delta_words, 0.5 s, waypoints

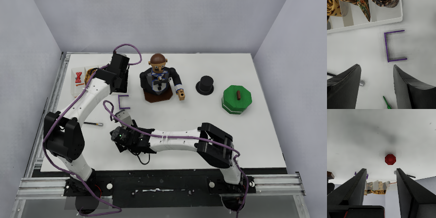R -145 898 362, -42 69 59, -82 -2 -57, 55. L -200 799 573, -18 76 63, 98 18 5, 49. Camera 962, 2 87 50, 100 -3 0

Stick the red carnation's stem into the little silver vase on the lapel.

R left 24 down 1 near 1 tipaway 2 tipleft 1 close 1 L open 1
